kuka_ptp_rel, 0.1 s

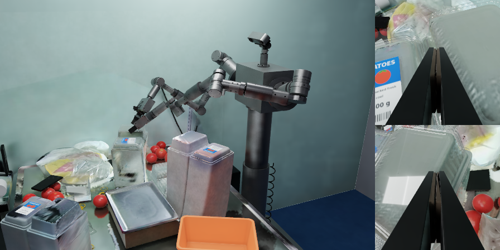R joints 122 -98 -65 -97 23 85 4, 618 -302 281, 64 28 -72, 10 -96 -28, 0. L joints -21 100 29 -56 -64 25 -87, 656 -189 276, 65 -42 -63, -58 -81 -7, 0. Camera 976 1617 969, -32 -88 -34, -94 34 0

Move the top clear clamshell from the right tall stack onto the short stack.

R: PTP_REL {A1 0.59, A2 0.13, A3 0.22, A4 -0.17, A5 -0.16, A6 0.87, A7 0.20}
L: PTP_REL {A1 -0.42, A2 -0.35, A3 -0.22, A4 -0.24, A5 -1.03, A6 0.09, A7 0.90}
